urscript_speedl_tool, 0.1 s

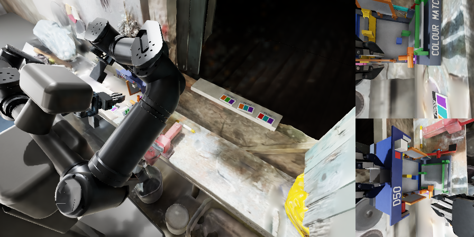R -188 517 699, 33 86 39, -76 0 65, 26. L -289 682 706, 61 39 69, -75 1 66, 18. Camera 824, 0 77 64, 100 0 0

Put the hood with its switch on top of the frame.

speedl(in_tool([-0.008, -0.003, 0.009, 0.00, 0.00, 0.00]), a=5) # right
rq_move(233) # right
speedl(in_tool([0.000, 0.000, 0.000, 0.00, 0.00, 0.00]), a=5) # left
rq_move(212) # left
